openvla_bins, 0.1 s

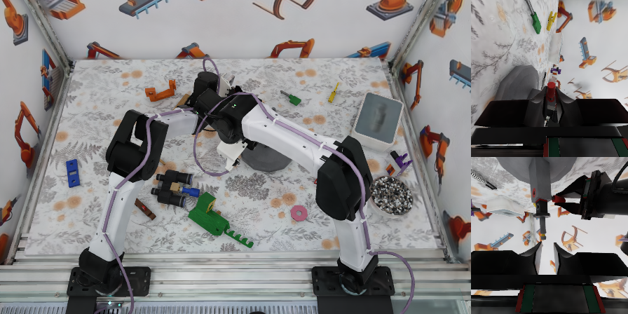R 77 -119 929, 38 -19 91, -80 -56 22, 27. L 77 -128 1063, 92 -10 38, 26 -56 -79, 16. Camera 948, 1 -50 -87

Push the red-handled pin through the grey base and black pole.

127 128 128 128 128 128 76 128 128 128 128 128 128 0
